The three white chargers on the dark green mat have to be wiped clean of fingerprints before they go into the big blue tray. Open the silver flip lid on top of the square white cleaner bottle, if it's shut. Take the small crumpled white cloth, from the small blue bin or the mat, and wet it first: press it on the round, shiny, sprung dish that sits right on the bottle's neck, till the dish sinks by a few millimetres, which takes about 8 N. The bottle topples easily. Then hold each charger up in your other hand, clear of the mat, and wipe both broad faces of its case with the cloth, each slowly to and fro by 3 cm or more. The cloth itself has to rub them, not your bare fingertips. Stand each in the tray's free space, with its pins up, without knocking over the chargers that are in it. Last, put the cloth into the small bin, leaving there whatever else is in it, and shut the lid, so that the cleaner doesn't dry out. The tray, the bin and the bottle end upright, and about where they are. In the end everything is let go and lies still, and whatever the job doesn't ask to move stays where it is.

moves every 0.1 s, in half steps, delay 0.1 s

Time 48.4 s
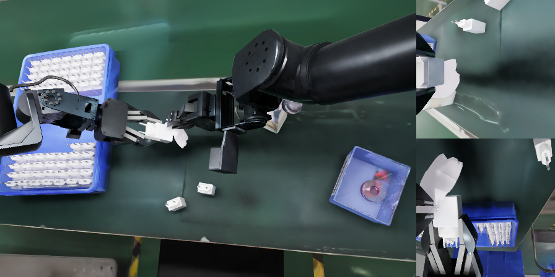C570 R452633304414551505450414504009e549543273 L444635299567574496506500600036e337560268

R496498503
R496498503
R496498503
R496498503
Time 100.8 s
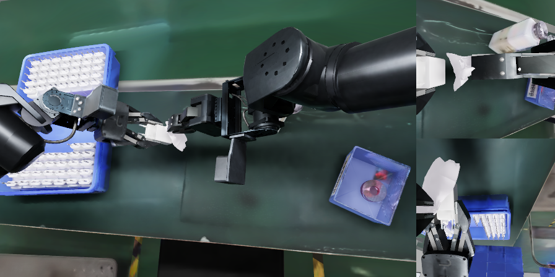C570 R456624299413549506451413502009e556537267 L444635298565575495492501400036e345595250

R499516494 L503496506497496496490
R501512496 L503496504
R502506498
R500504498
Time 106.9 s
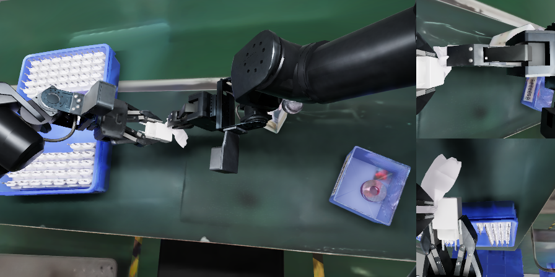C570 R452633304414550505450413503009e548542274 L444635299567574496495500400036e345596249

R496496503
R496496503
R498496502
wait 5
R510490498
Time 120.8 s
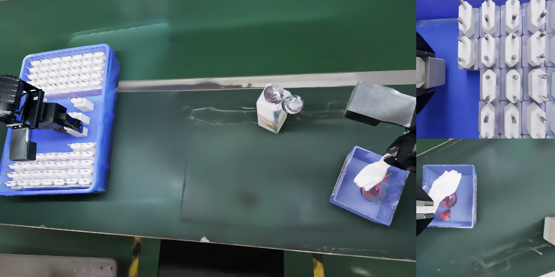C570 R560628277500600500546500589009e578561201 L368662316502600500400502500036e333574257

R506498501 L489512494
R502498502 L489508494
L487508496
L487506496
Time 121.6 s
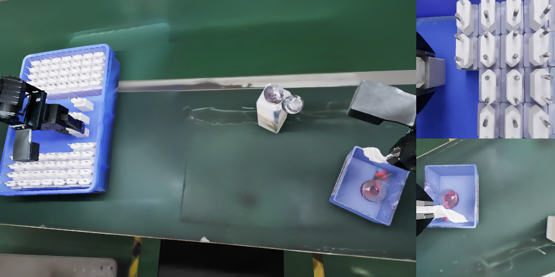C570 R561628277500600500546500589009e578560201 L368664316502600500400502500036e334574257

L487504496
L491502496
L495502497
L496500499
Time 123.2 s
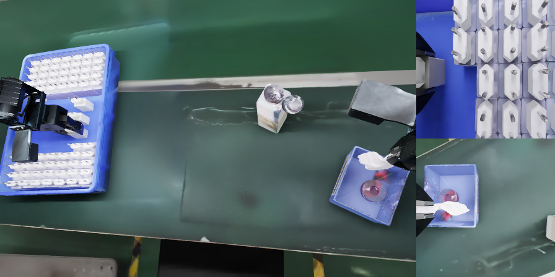C570 R561628277500600500546500589009e578561201 L366664315501600499400501500036e333574257

hold
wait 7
R508522500 L500502500
R516544499
R521564492 L502502500500500500522
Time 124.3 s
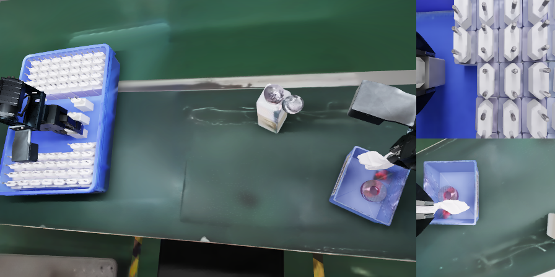C570 R562631278500600501546499589009e578561201 L366664315500600500400500500036e333574257

R520570490 L502502500500500500522
R520566490 L502502500500500500519
R506566480 L502484500500500500506
R495568473 L502464500
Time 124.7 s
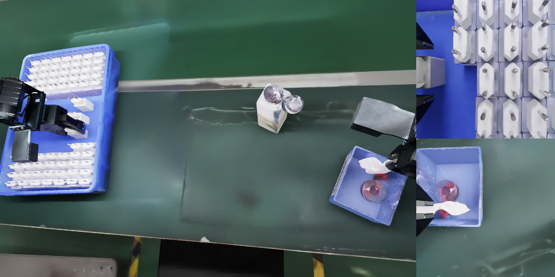C570 R566644277500600501546499589009e577563200 L366664315500600499400500500057e333574257

R491546475 L498470502
R490536478 L499456504
R488542478 L500436500
R487542474 L499438506
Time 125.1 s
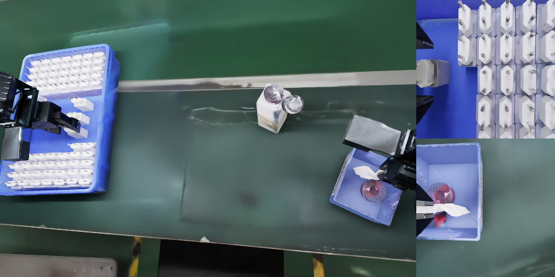C570 R565653273500600501546499589009e577565199 L367656314500600499400500500057e332571256

R490534478 L499446504
R490526482 L500450502
R492524481 L499456504
R493520485 L501464504
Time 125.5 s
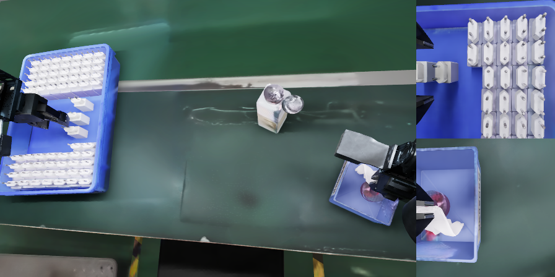C570 R563659269500600501547499588009e576567197 L366646314500600499400500500057e329567255

R493518487 L500472502
R495516487 L498478502
R496514489 L498482502
R496514489 L500486502
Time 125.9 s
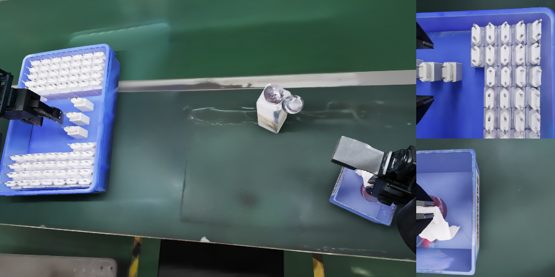C570 R562662267500600501547499589009e575569197 L366641315500600499400500500057e328565255

R496514489 L500488500
R496512491 L500488500
R496512491 L500486500
R496512491 L500488500
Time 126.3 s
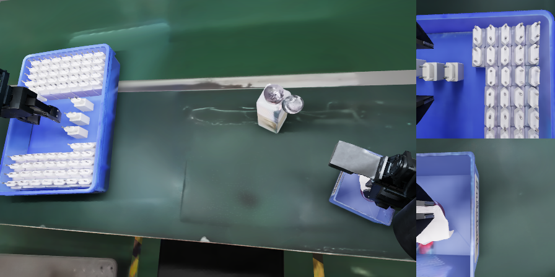C570 R561664266500600501547499589009e575569196 L366638315500600499400500500057e328565255

R498508492498500500520 L500492500
R500506492498500498520
R499504494498500498516
R498502498498500500505
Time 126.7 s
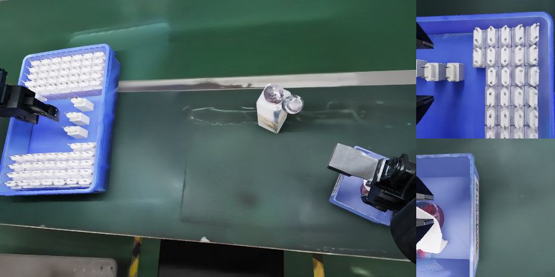C570 R561666265500600500547500588025e575570196 L366637315500600500400500500057e328564254

hold
hold
hold
hold
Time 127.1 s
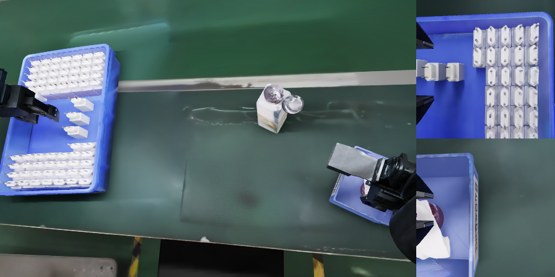C570 R560666265500600500547500588027e575570196 L366637315500600500400500500057e328564254

hold
hold
hold
hold
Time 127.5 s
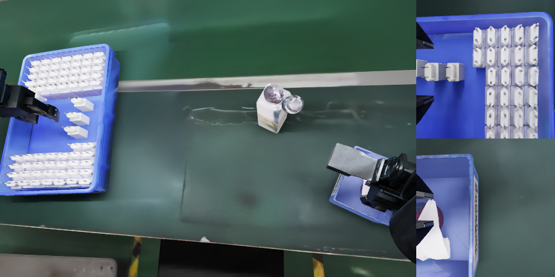C570 R560666265500600500547500588027e575570196 L366637315500600500400500500057e328564254

hold
hold
hold
hold
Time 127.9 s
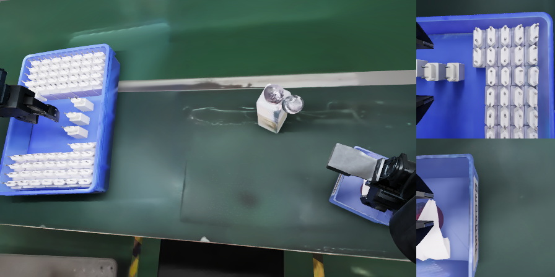C570 R560666265500600500547500588027e575570196 L366637315500600500400500500057e328564254

hold
hold
hold
hold
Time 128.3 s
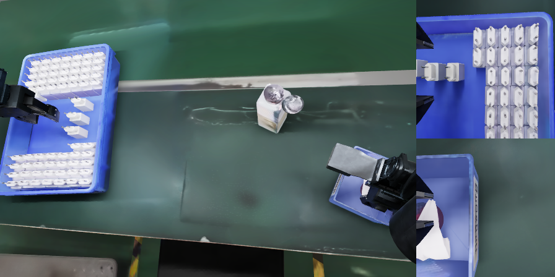C570 R560666265500600500547500588027e575570196 L366637315500600500400500500057e328564254

hold
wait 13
R500476500
R500454500
R500424502504498499506
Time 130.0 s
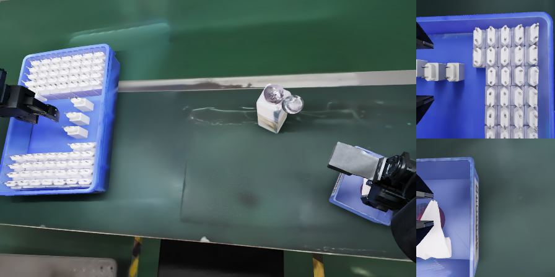C570 R560663265500600499547501588027e575568195 L366637315500600500400500500057e328564254

R498404500504496499506
R488420511513486502505
R480444522519476502500
R476464521519474504500
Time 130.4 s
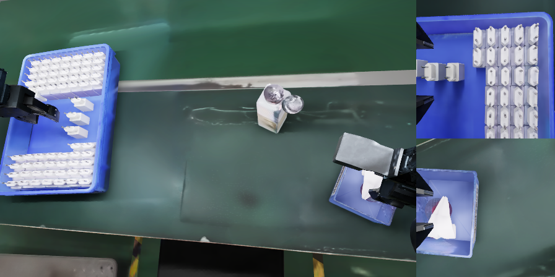C570 R558646268499600506539495592033e574564189 L366637315500600500400500500057e328564254

R474470525523472504500
R476474525523472504500
R476476525521474504500
R479476529521474504500
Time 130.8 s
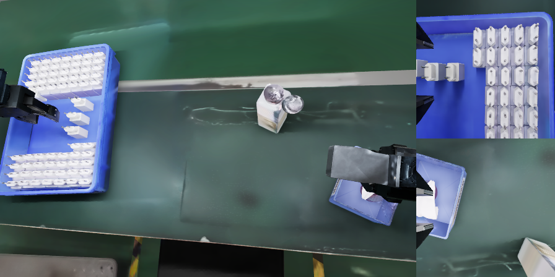C570 R552640274492597521518480596034e572564182 L366637315500600500400500500057e328564254

R479474529523472504500
R481474528523474504500
R479476529521474504500
R479474529523474504500
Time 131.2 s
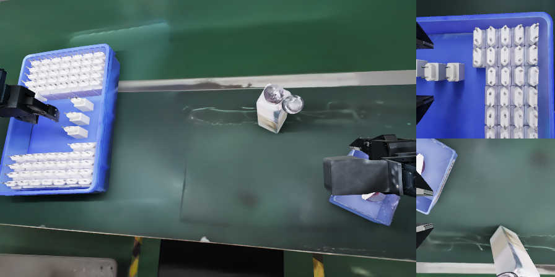C570 R546634281483592535498465594034e570564179 L366637315500600500400500500057e328564254

R479474529523474504500
R479474530521472504500
R480474532523472504500
R477476537523472504500
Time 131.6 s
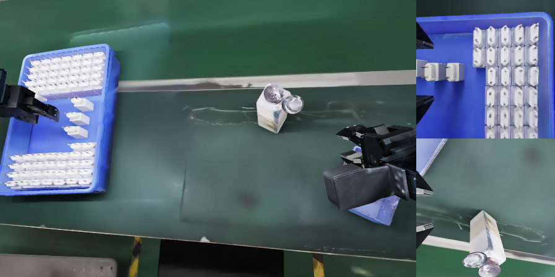C570 R540629286471585544481449584034e571564180 L366637315500600500400500500057e328564254

R475480538523472502500
R469486541523472502511
R463492542521472504511
R462496544521472504516
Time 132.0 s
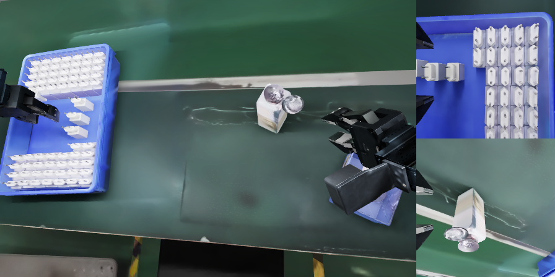C570 R533625294458575551467435569040e574563187 L366637315500600500400500500057e328564254

R467498541519474502511
R477500527512482500507
R482502522510486500511
R480500522511486502509
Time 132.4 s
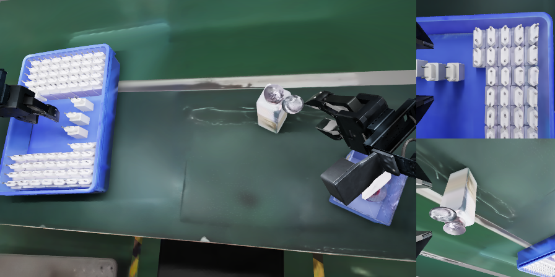C570 R527625302448568552458427554054e578560197 L366637315500600500400500500057e328564254

R483502520508488500506
R487500515506490501500
R490502512506492499500
R496502509504494499500
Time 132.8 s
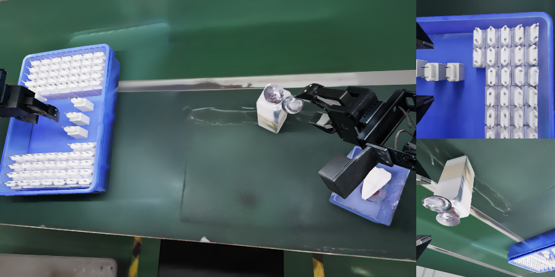C570 R523625305443564552455423546061e579556204 L366637315500600500400500500057e328564254

R493500507504494499505
R492500510504494501505
R490500510504494501500
R494502509504494499500
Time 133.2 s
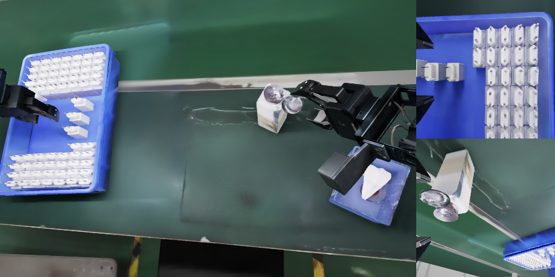C570 R522624307441562551454422542065e580554208 L366637315500600500400500500057e328564254

R497500505
hold
hold
hold
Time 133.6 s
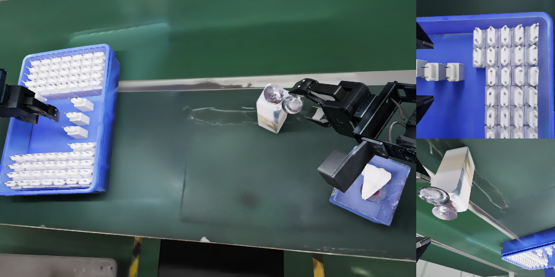C570 R521624308440562551453421540066e580552211 L366637315500600500400500500057e328564254

R494520503
R489540508500502500500
R480536510
R470520514
R476498511
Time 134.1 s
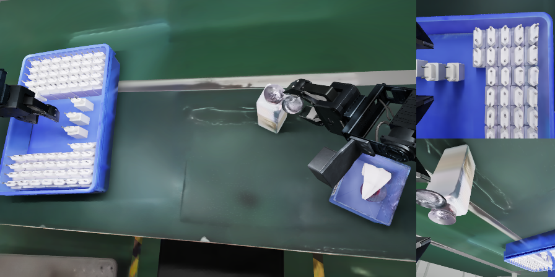C570 R519629311441561552454421540066e580548218 L366637315500600500400500500057e328564254

R488488500
R494474503
R493462507
R488462512
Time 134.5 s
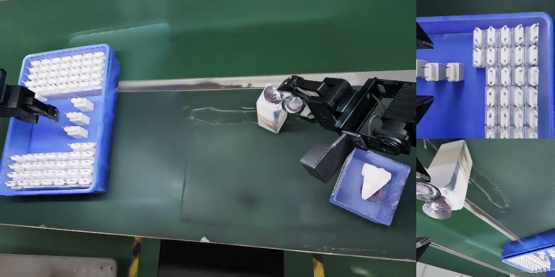C570 R516628311441563551453422541066e580546221 L366637315500600500400500500057e328564254

R487466515
R485472515
R481476518
R478484521
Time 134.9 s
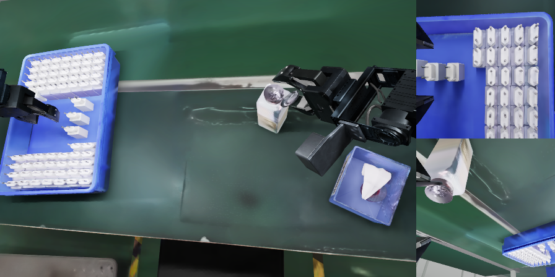C570 R514621314440562551454421541066e580546221 L366637315500600500400500500057e328564254

R476490521
R475500517
R474506515
R478512512
